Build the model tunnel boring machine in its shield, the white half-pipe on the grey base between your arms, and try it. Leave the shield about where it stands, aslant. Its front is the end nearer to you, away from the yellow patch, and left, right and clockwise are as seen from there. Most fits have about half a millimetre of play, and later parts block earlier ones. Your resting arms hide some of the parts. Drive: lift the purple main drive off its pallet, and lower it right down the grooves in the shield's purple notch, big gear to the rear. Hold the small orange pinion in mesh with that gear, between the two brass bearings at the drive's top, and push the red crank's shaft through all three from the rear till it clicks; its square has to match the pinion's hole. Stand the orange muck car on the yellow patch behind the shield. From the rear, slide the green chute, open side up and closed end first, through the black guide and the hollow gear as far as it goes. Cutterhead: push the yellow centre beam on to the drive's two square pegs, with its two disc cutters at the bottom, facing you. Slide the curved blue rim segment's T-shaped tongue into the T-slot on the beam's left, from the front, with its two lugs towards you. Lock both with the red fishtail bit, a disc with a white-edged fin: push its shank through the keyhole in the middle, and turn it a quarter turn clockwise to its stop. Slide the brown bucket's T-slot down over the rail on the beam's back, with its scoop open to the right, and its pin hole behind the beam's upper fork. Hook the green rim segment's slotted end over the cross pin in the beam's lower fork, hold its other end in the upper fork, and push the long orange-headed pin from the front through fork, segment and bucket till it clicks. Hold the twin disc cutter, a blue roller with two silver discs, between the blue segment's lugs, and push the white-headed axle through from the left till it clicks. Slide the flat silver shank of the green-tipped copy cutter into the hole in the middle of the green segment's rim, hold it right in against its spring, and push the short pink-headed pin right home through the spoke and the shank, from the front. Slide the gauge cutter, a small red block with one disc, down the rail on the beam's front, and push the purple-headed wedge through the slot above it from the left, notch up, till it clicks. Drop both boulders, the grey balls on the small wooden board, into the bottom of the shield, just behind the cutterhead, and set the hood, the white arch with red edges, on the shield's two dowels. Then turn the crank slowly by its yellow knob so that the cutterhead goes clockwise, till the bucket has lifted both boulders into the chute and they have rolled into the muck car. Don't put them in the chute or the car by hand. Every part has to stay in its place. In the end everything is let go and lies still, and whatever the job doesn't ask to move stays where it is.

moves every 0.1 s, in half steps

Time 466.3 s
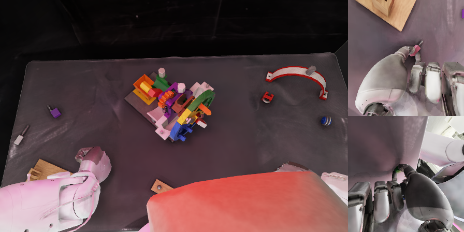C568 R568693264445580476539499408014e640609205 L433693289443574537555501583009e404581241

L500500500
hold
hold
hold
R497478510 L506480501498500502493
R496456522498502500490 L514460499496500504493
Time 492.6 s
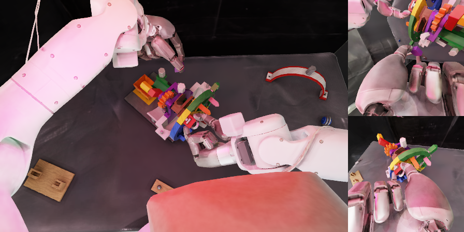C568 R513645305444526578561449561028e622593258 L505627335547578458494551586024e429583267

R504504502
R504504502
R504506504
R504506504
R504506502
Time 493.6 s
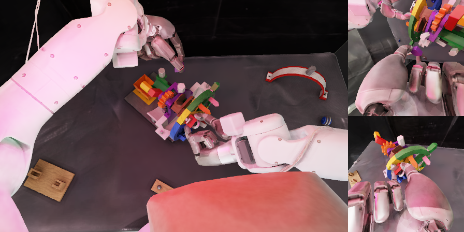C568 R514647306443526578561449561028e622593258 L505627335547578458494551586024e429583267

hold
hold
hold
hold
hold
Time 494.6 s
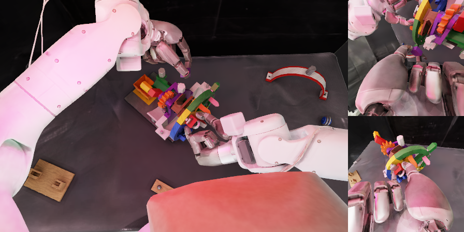C568 R514648306443526578561449561036e623593258 L511627329546575453507550586024e429584267

R500496498 L569504422497534484490e504488502
R499480484 L567504424497532486490e509484507
R500464472 L560502431499530488490
R515468471515490507500 L547504448501522492490
R527478472533480515500 L534504461499516494490
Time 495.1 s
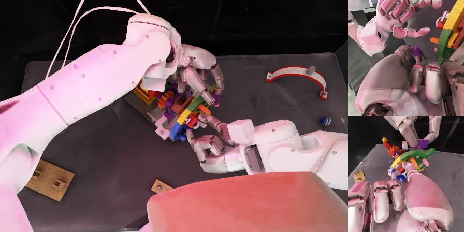C568 R516641301438517577559446560037e627592253 L526628312540569440535549580024e431584268

R538490477545478512500 L516502479500508496490
R543494486556480507500 L503502494
R545494488562480499500
R543492488565480494500
R541490488567480488500 Le502488502
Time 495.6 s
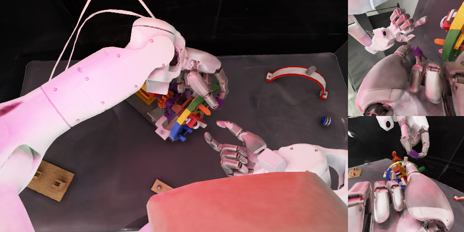C568 R527638297423476559549419531037e637593238 L527628310540569440537548579023e431584268

R539488491570482482500 Le502486502
R535484495570486478495
R532482499570488476495
R530482501571488474495
R528482500569490472500
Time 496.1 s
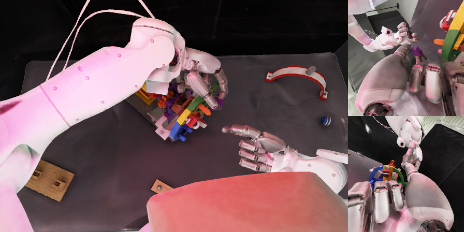C568 R536634296409466526527407475033e640591230 L527628310540569440537548580023e431583268

R524484500569492470492
R522484500569490470493
R520486504567492468500
R518488506569496468500
R515488507569496468500
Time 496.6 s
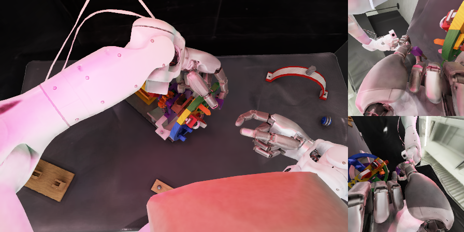C568 R541630296401487502506438422024e642590226 L527628310540569440537548580023e431583268

R513486507569496468500
R509486509569498468500
R507486511569500470500
R505486510569500472500 Le504490502
R501490510571500470500 Le504488502
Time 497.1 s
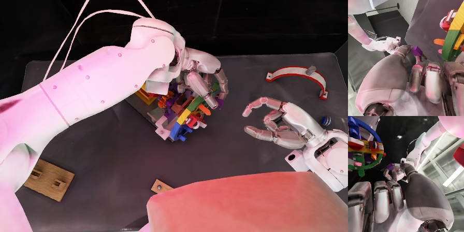C568 R543627299402518502498501400024e642589227 L527628310540569440537548580023e431582268

R499492512571502472500
R499492514571504472500e497512510
R497494516570506476500e495516514
R495496514566506480500
R489498511554504485500
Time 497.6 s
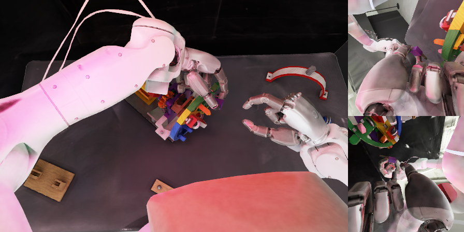C568 R543625303408532524501562421024e640592230 L527628310540569440537548580023e432581268

R489500511543504490500
R489500507535504493500
R489500507529504494500e496532502
R487502509526504496500e495556488
R489510509522506498500
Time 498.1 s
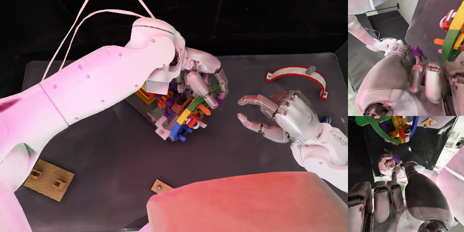C568 R540625305412528538503583444024e638599233 L527628310540569440537548580023e432581268

R479512510514504499500
R471510512508502501500
R481504506
R496500502
hold
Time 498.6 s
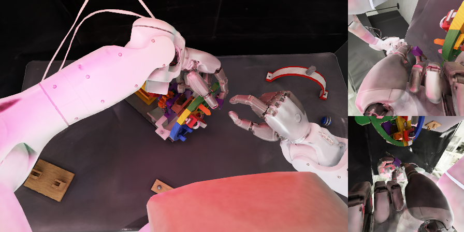C568 R536627307412526540502586449024e635605235 L527628310540569440537548580023e432581268

hold
R492502503
R481506508
R479506508500500502500
R481504506e488532499
R483504507e488536495
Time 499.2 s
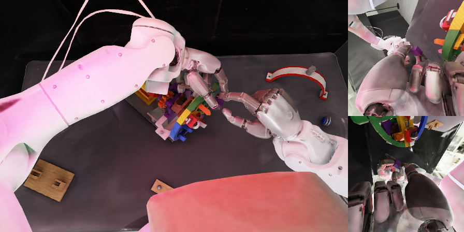C568 R532628309412525541501586449024e633609236 L527628310540569440537548580023e432581268

R486510505
R488504505502500502500
R490502505
R492502503e493524491
R494502501e493526487
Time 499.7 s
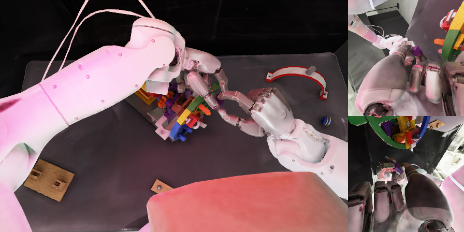C568 R529629311412524541500586450024e631614236 L527628310540569440537548580023e432581268

R496504498
hold
hold
hold
R498500500500500500490
R496500498500500500490
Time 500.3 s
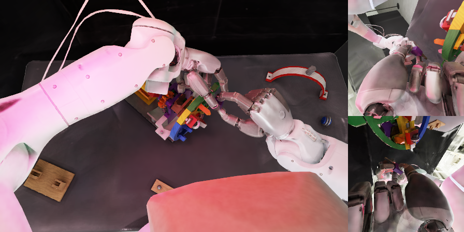C568 R529629311412524541500586449016e631616236 L527628310540569440537548580023e432581268

R496500498500500500492
Re495518488
R498502500500500500491e495524484
R498504498498500500491
R498502498498500500491
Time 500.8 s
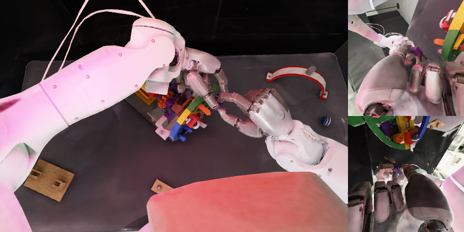C568 R528629310412524541500586449012e630618234 L527628310540569440537548580023e432581268

hold
hold
hold
L500500500500500500514
hold
